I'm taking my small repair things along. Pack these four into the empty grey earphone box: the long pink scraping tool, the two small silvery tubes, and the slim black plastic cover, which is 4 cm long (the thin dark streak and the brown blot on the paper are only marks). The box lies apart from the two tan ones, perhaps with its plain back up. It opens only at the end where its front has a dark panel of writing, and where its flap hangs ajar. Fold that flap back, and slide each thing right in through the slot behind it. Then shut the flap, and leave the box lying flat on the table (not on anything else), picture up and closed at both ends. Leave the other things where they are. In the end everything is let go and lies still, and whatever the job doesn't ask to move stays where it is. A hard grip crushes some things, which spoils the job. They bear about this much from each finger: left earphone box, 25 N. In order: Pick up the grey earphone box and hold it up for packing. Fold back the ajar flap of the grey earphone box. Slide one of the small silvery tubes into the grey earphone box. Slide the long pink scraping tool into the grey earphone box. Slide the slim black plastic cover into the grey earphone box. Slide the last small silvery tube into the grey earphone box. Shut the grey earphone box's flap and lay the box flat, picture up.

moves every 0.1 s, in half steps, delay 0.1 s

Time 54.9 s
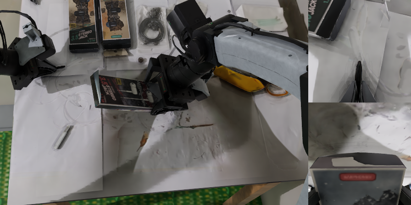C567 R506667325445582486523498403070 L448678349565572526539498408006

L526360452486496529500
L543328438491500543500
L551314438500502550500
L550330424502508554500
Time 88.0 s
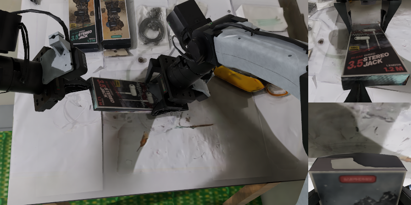C567 R506668324446583485523498403070 L475647323576563518522500403000

L500504498
L500504498
hold
hold
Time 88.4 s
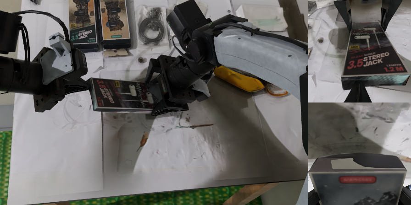C567 R506668324446583485523498403070 L475648323575563518523500403000

L477488494498500500540
L457474489498498500540
L418458508500476500540
R504502498 L390438533506458498540
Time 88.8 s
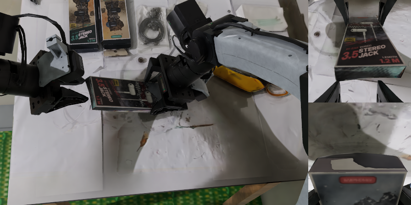C567 R505667325443581486523499403070 L469649322573566517527495404047

R508512499505496488500 L376436560510452497540
R510520499506494477500 L376450576508452497523
R512528501511488461500 L398464574504462498508
R514532505516484449500 L419464569506472498500
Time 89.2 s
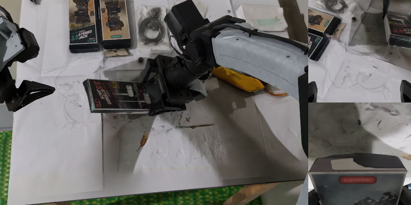C567 R504668324448584485527499404070 L449643332566565538552497414089

R519532511521482442500 L455468544506486498500
R527532508523480438500 L476470526508494499500
R535532509521480438500 L491472513508498499500
R539532511521480440500 L493472513508498499500
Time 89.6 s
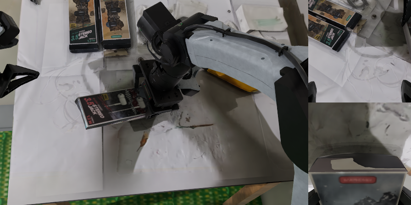C567 R502671323467594488537502407070 L444643336564565541556497417090

R539528511518484446500 L493472513508498499500
R539522511516486453500 L495472512508498499500
R535520513513492463500 L495474510508498499500
R533518513512496473500 L494480506506500498500
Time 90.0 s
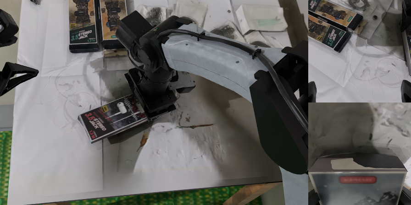C567 R504676323486599493546500411070 L444642336563565542557498418090

R529520512508498479500 L496486502
R527524512507500483500 L500488502
R523522508505500486500 L506490500
R523520508505500486500 L506492498
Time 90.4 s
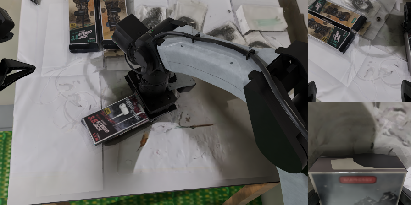C567 R505677324491599495548500412070 L443640337563565544558499419090

R523514506505502486500 L506494498
R523512506505502488500 L506496498
R523512506503502488500 L504498498
R522512504503502488500
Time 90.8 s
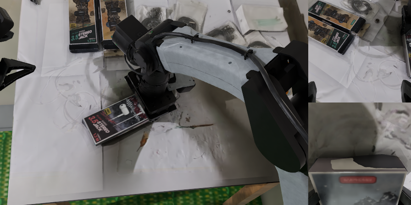C567 R505678324491600495548500412070 L443639337564564544557499418090

R520512504503502488500
R520512504503502488500
R518510503501502490500
R514508501499502492500
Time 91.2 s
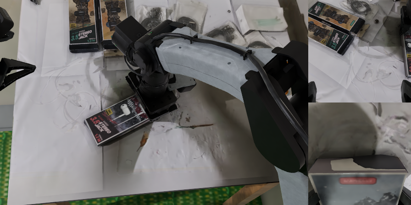C567 R506678325494600497548500412070 L443639337564563543557499418090

R514508501500502494500
R512508499500500494500
R510508499500500494500
R510508497500500494500
R510508497
R510508497
R510508497
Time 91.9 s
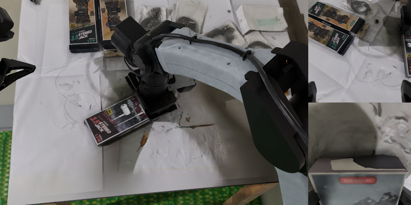C567 R506678325494600497548500412070 L443639337564563543557499418090

R510508497
R510508497
R510508497
R510506497
R510508497
R504502500498500496524
R500498500498500496524
R496494498498500498515
R491492493
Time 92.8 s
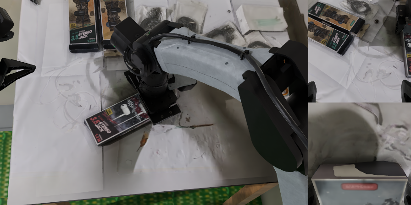C567 R507679326498600499548500412093 L443639337564563543557499418090

R491474493494500504500
R493456492494500504500
R493424492494500506500
R488394495497500510500
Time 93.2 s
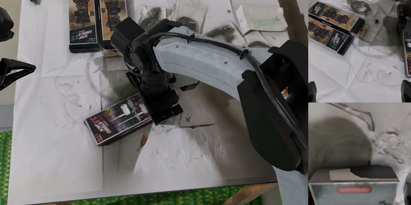C567 R509678325502600498548497412093 L443639337564563543557499418090

R482384499499500514500
R484384495499500516500
R483404493501500516500
R483422493501500518500
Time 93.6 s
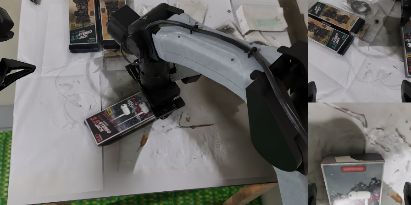C567 R509670325505600496548494412093 L443639337564563543557499418090

R480436496501500518500
R476442500504500520500
R474442502504500522500
R472444504506500522500
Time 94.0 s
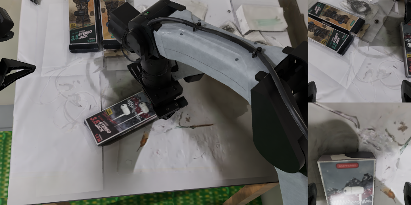C567 R510668324506600494548492413093 L443639337564563543557499418090

R474448504506500520500
R480462502503500516500
R488484497499500510500
R496502496
